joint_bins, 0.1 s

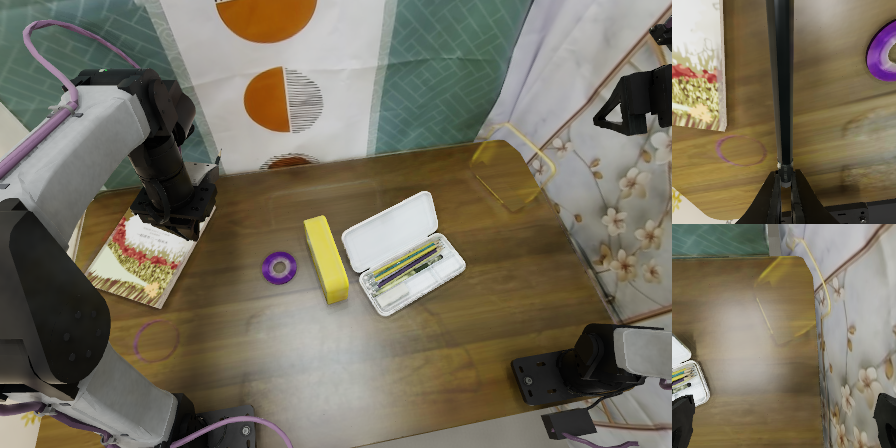R joints -13 75 92 -78 -5 -11, 283 -360 323, 48 -2 -87, -2 -100 1, 90. L joints -8 105 87 -84 -2 7, 290 276 156, -18 7 -98, -27 -96 -1, 5. Camera 3 86 665, 47 -7 -88, -16 -99 0

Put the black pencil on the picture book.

128 128 128 128 128 128 255 135 130 122 135 127 128 0
